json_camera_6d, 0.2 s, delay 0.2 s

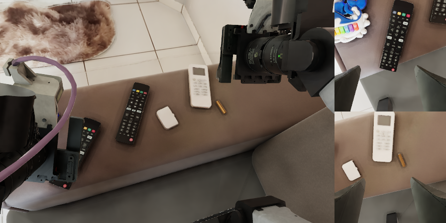R 143 -84 502, -17 -23 96, 99 -1 17, 68. L -212 73 427, -8 -19 98, 98 15 11, 82. Camera 578, 15 -45 -88
{"right": {"position": [0.143, -0.084, 0.502], "rotation": [0.024, -0.974, -0.226, 0.985, -0.015, 0.169], "gripper": 0.068}, "left": {"position": [-0.212, 0.073, 0.427], "rotation": [0.163, -0.972, -0.171, 0.983, 0.145, 0.112], "gripper": 0.082}}

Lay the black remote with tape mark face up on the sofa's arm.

{"right": {"position": [0.143, -0.083, 0.502], "rotation": [0.024, -0.973, -0.228, 0.986, -0.015, 0.169], "gripper": 0.068}, "left": {"position": [-0.217, 0.058, 0.393], "rotation": [0.160, -0.962, -0.221, 0.986, 0.145, 0.081], "gripper": 0.082}}
